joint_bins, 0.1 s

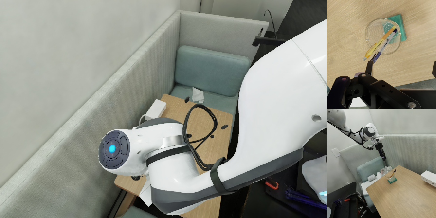R joints 47 40 -14 -100 -12 127 61, 523 290 212, -3 -38 -93, 32 87 -37, 88. Camera 392 491 801, 32 -57 -76, -84 -54 5

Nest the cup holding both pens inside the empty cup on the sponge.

128 128 128 128 128 128 128 255
